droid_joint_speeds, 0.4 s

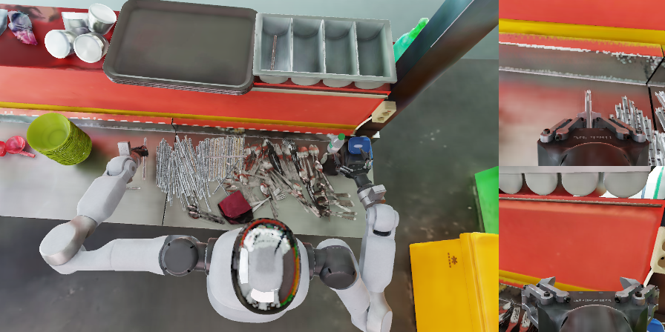R joints -104 57 71 134 41 -33 -23, 425 -339 280, 93 26 -25, 28 -96 3, 102. L joints 150 -6 -83 -97 -96 22 -12, 481 557 54, 63 8 -78, 12 -99 0, 8. Camera 15 37 1315, 30 1 -95, 5 -100 1

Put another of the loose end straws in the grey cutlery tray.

[0.00, 0.00, 0.00, 0.00, 0.00, 0.00, 0.00, 0.00, -0.11, -0.30, -0.23, -0.41, 0.16, 0.16, -0.01, 1.00]
